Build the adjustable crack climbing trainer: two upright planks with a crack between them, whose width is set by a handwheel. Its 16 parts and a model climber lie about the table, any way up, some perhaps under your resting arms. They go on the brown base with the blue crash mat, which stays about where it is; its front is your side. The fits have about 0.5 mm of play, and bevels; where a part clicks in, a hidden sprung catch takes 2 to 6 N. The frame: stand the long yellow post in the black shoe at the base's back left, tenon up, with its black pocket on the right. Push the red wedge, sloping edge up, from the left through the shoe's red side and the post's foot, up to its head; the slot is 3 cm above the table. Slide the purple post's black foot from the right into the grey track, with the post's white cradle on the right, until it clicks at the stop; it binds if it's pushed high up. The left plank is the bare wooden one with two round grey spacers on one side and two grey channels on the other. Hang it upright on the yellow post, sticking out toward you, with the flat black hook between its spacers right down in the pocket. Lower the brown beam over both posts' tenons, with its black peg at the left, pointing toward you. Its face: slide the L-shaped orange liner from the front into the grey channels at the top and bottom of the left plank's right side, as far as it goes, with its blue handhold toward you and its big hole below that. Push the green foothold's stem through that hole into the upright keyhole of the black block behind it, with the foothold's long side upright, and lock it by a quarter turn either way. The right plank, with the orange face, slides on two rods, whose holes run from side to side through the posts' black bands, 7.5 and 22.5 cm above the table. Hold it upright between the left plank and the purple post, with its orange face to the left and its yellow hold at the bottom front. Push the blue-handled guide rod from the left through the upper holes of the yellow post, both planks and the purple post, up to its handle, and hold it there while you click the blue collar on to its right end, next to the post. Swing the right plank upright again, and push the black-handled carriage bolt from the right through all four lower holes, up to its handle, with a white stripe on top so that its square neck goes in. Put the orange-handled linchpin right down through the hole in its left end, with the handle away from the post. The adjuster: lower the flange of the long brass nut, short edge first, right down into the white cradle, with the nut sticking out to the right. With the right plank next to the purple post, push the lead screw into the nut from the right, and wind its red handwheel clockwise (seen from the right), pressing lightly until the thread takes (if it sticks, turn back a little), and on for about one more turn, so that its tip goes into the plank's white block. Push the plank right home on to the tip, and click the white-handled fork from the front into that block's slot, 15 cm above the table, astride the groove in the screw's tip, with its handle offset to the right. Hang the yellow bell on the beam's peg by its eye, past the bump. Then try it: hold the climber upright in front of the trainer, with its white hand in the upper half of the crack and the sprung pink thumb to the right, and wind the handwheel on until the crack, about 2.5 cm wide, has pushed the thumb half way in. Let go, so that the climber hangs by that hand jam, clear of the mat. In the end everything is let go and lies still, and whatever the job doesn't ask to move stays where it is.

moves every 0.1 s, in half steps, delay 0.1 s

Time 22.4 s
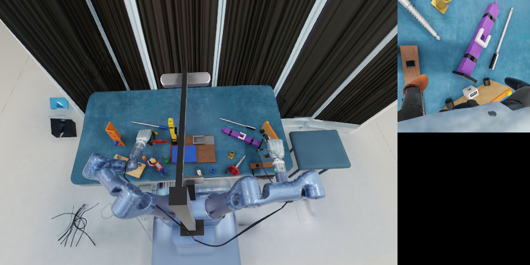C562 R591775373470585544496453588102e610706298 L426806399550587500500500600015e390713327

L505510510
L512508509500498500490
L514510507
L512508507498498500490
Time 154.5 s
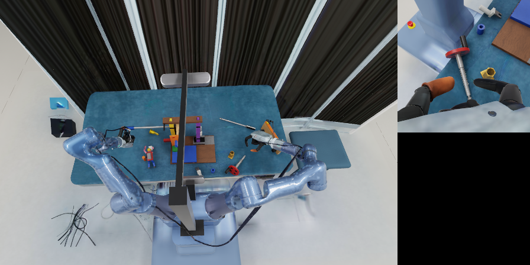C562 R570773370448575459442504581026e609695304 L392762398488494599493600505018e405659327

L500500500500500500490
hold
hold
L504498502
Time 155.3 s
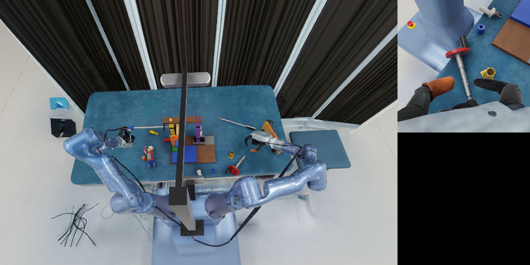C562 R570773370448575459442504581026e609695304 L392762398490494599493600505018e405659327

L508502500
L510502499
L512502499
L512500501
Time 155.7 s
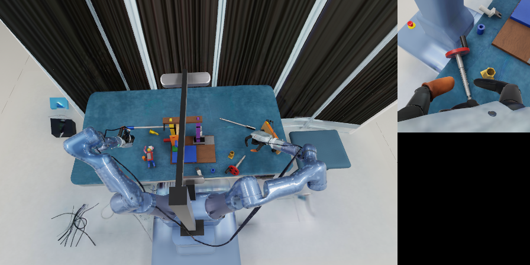C562 R570773370448575459442504581026e609695304 L392762398491494599493600505018e405659328

L512498503
L512498505
L512498505
L512500503
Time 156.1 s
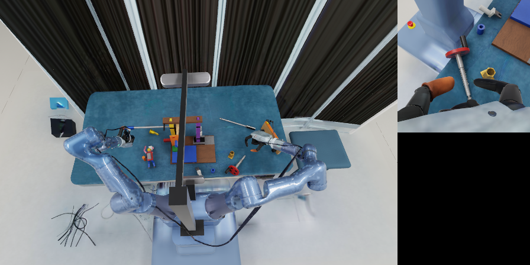C562 R570773370448575459442504581026e609695304 L392761398491494599492600505018e405659328

L512502503
L512504501
L512506499
L512506497
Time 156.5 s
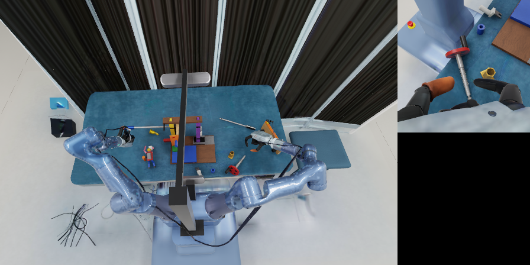C562 R570773370448575459442504581026e609695304 L392762399491494599492600505018e405659328

L512508495
L512506493
L512504495
L512500497
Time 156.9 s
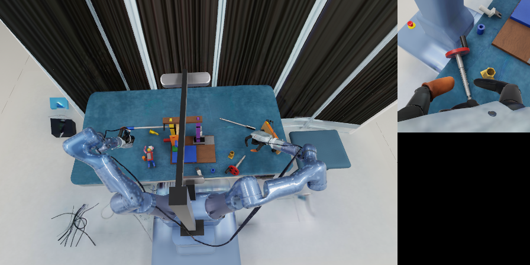C562 R570773370448575459442504581026e609695304 L392763398490494599493600505018e404659327

L512498499
L512496501
L512496505
L512494507
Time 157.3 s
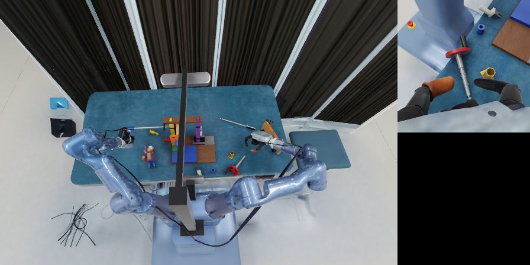C562 R570773370448575459442504581026e609695304 L392762397490495599492600505018e404659327

L512494509
L512498505
L512502501
L518504501
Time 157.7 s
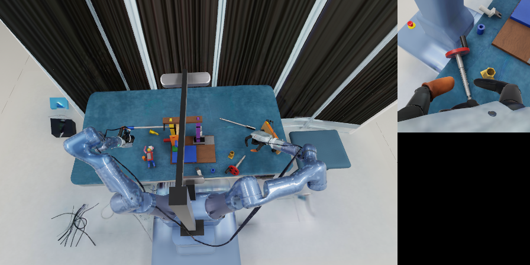C562 R570773370448575459442504581026e609695304 L392762398491494599492600505018e405659327

L522502501
L526502499
L528500502
L532502502
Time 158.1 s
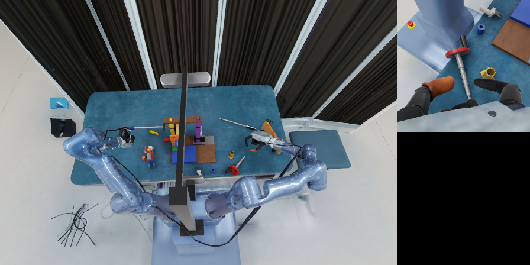C562 R570773370448575459442504581026e609695304 L392762398489494599491600505018e405659327

L536502504500506496490
L534500504500506496490
L500500500500500500490
hold
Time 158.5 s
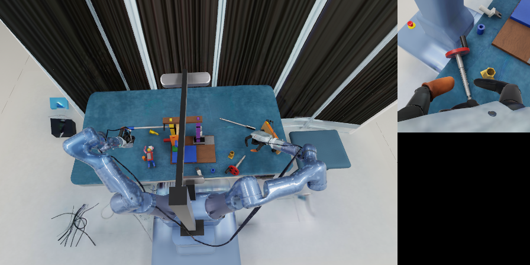C562 R570773370448575459442504581026e609695304 L392762398488495599491599504018e405659327

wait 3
L504500500500504500490
L504500500500508500490
L506500500500506500490
L508502500
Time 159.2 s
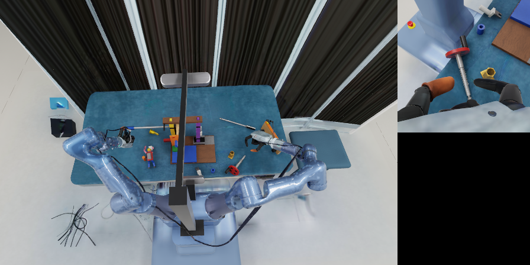C562 R570773370448575459442504581026e609695304 L392762398490494599491599505018e404659327

L510502499
L512504499
L512498501
L512494503
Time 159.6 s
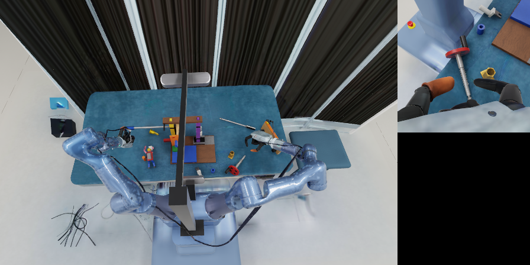C562 R570773370448575459442504581026e609695304 L392762398490494599490599505018e404659327

L512496501
L512502497
L512506493
L513510491
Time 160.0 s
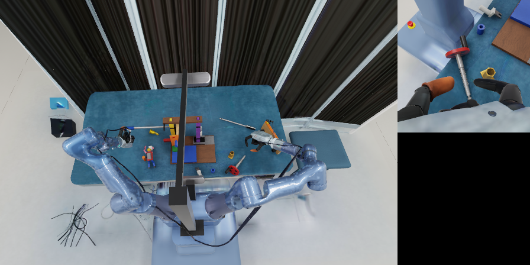C562 R570773370448575459442504581026e609695304 L392762397490494599490599505018e404658327

L512510495
L512508497
L512506503
L512504505
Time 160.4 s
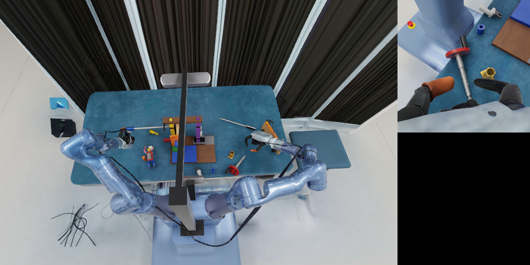C562 R570773370448575459442504581026e609695304 L392763397489494599491599505018e403659326

L512500509
L511496511
L511494511
L512492509
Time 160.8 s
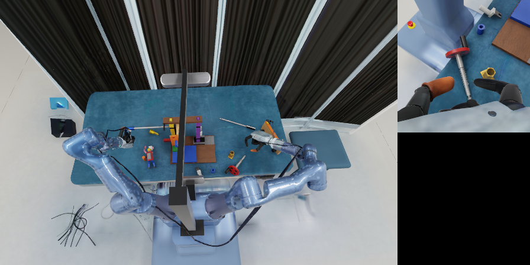C562 R570773370448575459442504581026e609695304 L392763398490495599490599504018e404659327

L512490507
L512492505
L512494503
L510496499
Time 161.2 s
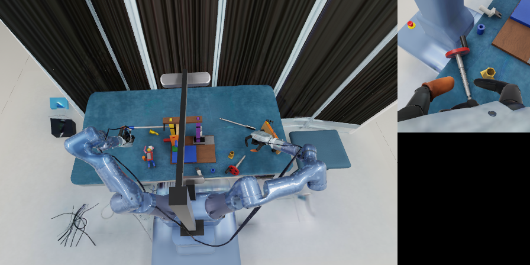C562 R570773370448575459442504581026e609695304 L392762399490495599490599504018e405658328

L512502497
L512508495
L516508497
L522504499
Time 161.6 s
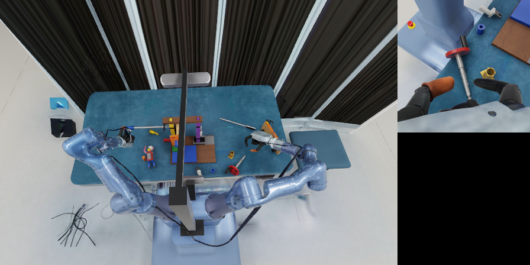C562 R570773370448575459442504581026e609695304 L392762398490494599490599505018e404658327

L526502501
L528500502
L532502502500506496490
L534502502500506496490
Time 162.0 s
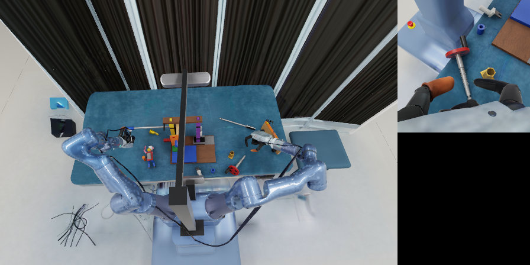C562 R570773370448575459442504581026e609695304 L392762398488495599489599504018e404658326

L534500502500506496490
L500500500500500500490
L500500500
hold
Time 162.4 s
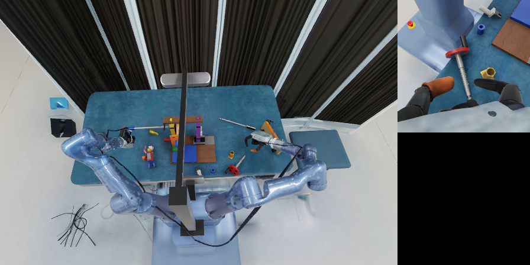C562 R570773370448575459442504581026e609695304 L393763397488495599489599504018e404658326

hold
hold
hold
L500500500498504500490
L496500500498508500490
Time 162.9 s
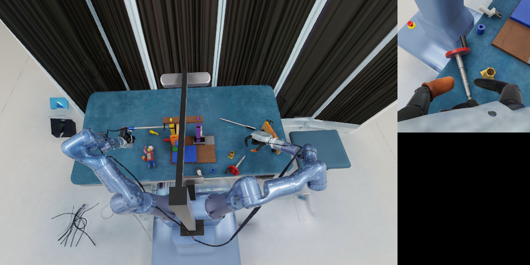C562 R570773370448575459442504581026e609695304 L393763397487495599490599503018e403659326

L498492504510504503490
L504494504514498499490
L496494498512488497490
L496494502508490496490
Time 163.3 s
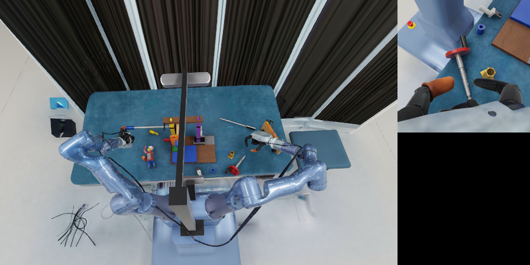C562 R570773370448575459442504581026e609695304 L393761398491488599488599511018e401660325

L498498502502494498490
L498502498
L498502496
L498504496
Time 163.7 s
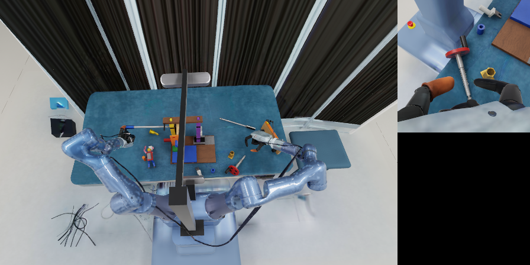C562 R570773370448575459442504581026e609695304 L393761399488486598489599512018e403660327

L498504498
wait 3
L500500498502498498490
L500500498506496494490
L500500500504498494490
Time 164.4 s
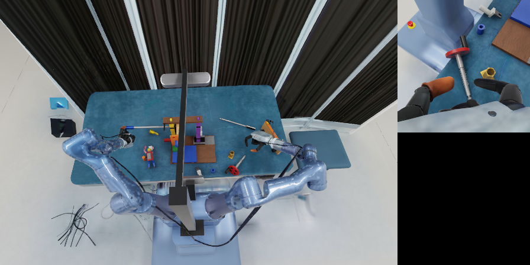C562 R570773370448575459442504581026e609695304 L393761398487485598490599513018e403660327

hold
L500496502
L500496502
L500496502
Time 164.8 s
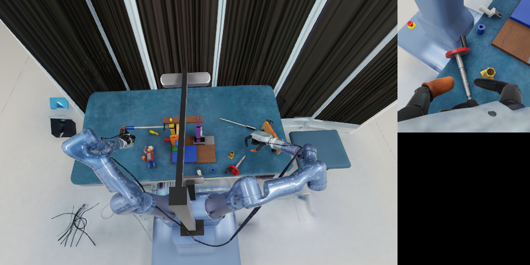C562 R570773370448575459442504581026e609695304 L393761398487485598491599514018e403660327

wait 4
L500498500502498498490
L500498502504496496490
hold
hold
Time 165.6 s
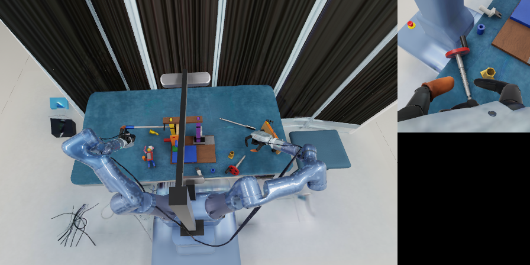C562 R570773370448575459442504581026e609695304 L393760399485483597492598516018e403661327

hold
hold
L500502498500498496490
L500502498502496494490
hold
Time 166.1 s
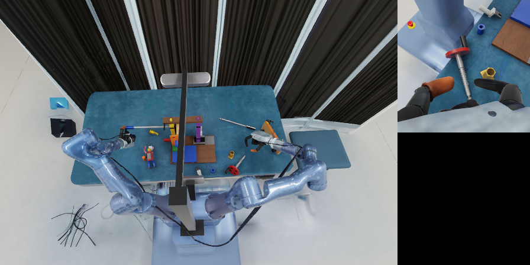C562 R570773370448575459442504581026e609695304 L393761398484483597494598516018e402661327

hold
hold
hold
L502500498500498496490
L504500498500496492490
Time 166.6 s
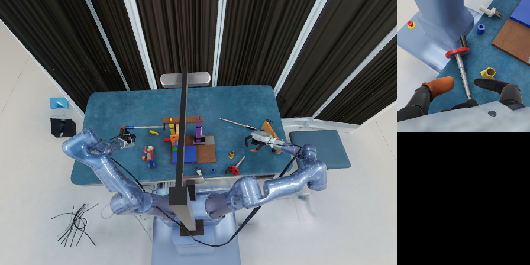C562 R570773370448575459442504581027e609695304 L393761398482483597495599516018e402661327

L508500500
L512498503
L514498503
L518498503
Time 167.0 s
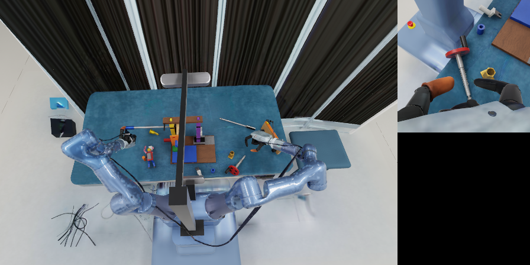C562 R570773370448575459442504581027e609695304 L393761398480483596497599516018e402661327

L524500503
L530500504
L532500504
L500500500500500500490
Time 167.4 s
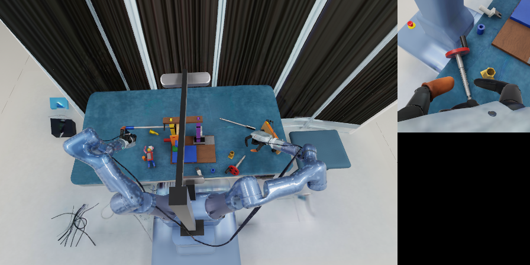C562 R570773370448575459442504581027e609695304 L393761398477483596496599516018e403661328

hold
hold
hold
hold
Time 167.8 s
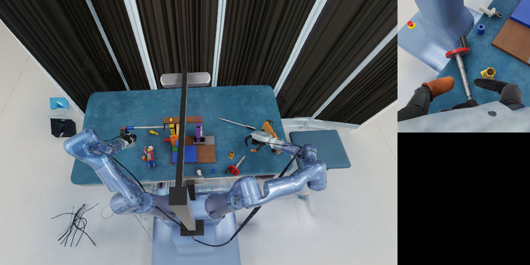C562 R570773370448575459442504581027e609695304 L393761398478483596496599516018e403661328

L504500500500504500490
L504500500500508502490
L506500500500506502490
L510500501
L510498503
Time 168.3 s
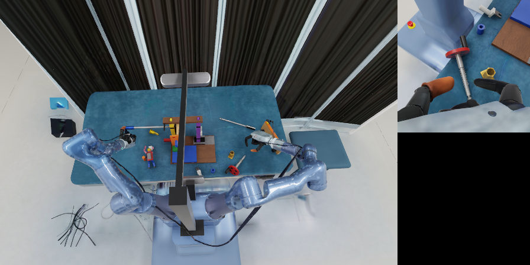C562 R570773370448575459442504581027e609695304 L393761398480483597495599517018e403661328

L510496505
L510496505
L510496507
L510498507
